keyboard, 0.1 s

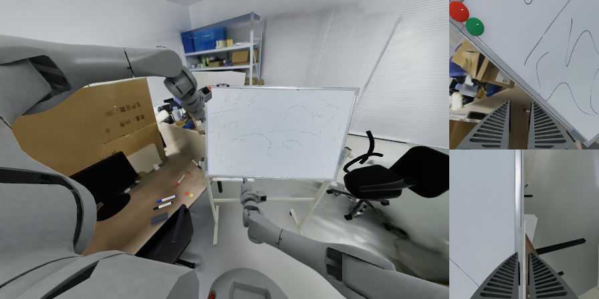R 78 680 590, 0 36 93, -8 93 -36, 15. L -158 269 705, -6 65 76, 64 61 -47, 34. Base. Head 12 36. Camera 674, -5 58 82, 100 8 0

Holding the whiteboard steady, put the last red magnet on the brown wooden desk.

R> x8 L> d7 r19 w12 i2
